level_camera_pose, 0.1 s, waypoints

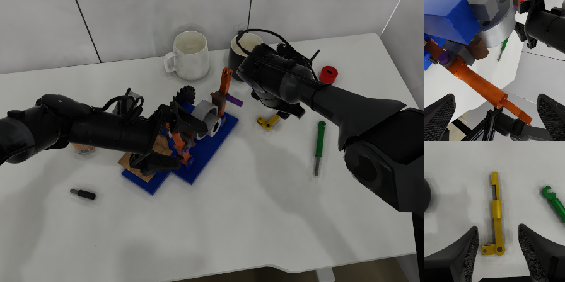R 153 620 461, 32 89 32, 72 -1 -70, 48. L -45 524 297, 84 53 10, 49 -84 24, 98. Camera 687, 0 86 50, 100 0 0
R538655365532589532572499430048 L489631324584553510549416524098

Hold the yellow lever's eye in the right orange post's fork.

R539655368536587533572496431047 L489631324585552509549416524098
